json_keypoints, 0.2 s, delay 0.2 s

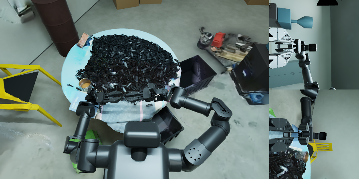R 413 76 224, 1 95 -31, 100 -1 0, 15. L 412 122 246, 0 -94 35, -100 0 0, 26. Camera -117 29 1174, 53 0 -85, 3 -100 2
{"right": {"points": [412.6, -38.2, 262.0, 395.7, 75.8, 224.3, 431.1, 75.6, 224.5]}, "left": {"points": [411.8, 234.3, 204.6, 388.8, 121.7, 246.0, 434.6, 121.7, 246.1]}}

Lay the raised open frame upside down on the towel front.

{"right": {"points": [412.2, -46.0, 265.4, 402.4, 68.0, 227.9, 422.4, 68.0, 228.0]}, "left": {"points": [411.7, 242.8, 201.6, 388.7, 130.0, 242.7, 435.0, 130.1, 242.7]}}
